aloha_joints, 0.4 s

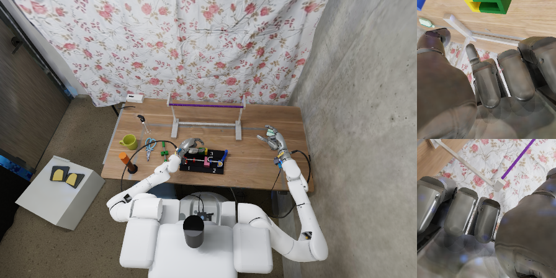R joints -104 -52 41 -129 44 -11 5, 489 -315 350, 42 86 -28, -82 50 30, 95, tips -76 -108 235, -75 -223 234, -29 -143 139, -8 -144 134, 11 -149 126. L joints 52 49 39 -119 5 20 10, 506 24 130, 12 -71 -69, 97 22 -6, 26, tips -62 150 220, -63 186 222, -33 154 124, -12 156 120, 8 162 113. Camera -193 -43 1420, 51 2 -86, 5 -100 0
[0.906, 0.863, 0.676, -2.071, 0.093, 0.353, 0.173, 0.27, -0.062, 0.150, 0.220, -0.063, 0.186, 0.222, -0.033, 0.154, 0.124, -0.012, 0.156, 0.120, 0.008, 0.162, 0.113, -1.820, -0.905, 0.714, -2.244, 0.776, -0.194, 0.087, 1.00, -0.076, -0.108, 0.235, -0.075, -0.223, 0.234, -0.029, -0.143, 0.139, -0.008, -0.144, 0.134, 0.011, -0.149, 0.126]

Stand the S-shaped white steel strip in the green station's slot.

[0.835, 0.834, 0.848, -2.183, 0.308, 0.566, 0.099, 0.26, -0.062, 0.150, 0.220, -0.063, 0.186, 0.222, -0.033, 0.154, 0.124, -0.012, 0.156, 0.120, 0.008, 0.162, 0.113, -1.823, -0.904, 0.714, -2.247, 0.778, -0.195, 0.087, 1.00, -0.076, -0.108, 0.235, -0.075, -0.223, 0.234, -0.029, -0.143, 0.139, -0.008, -0.144, 0.134, 0.011, -0.149, 0.126]
